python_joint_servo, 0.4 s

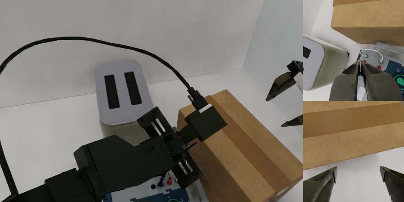R joints -32 -13 27 30 81 -136, 282 -371 275, 19 44 -88, 97 4 23, 68. L joints -63 0 19 28 38 -10, 249 -93 279, 50 -37 -78, -86 -36 -37, 0. Camera -17 25 747, 64 -15 -75, -23 -97 0
right.servo_j([-0.566, -0.222, 0.463, 0.522, 1.417, -2.365])
right.gripper.move(0.068)
left.servo_j([-1.095, -0.007, 0.323, 0.481, 0.665, -0.168])
left.gripper.move(0.000)

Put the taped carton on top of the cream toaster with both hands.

right.servo_j([-0.669, -0.090, 0.425, 0.597, 1.501, -2.725])
left.servo_j([-1.220, 0.128, 0.202, 0.554, 0.730, -0.188])
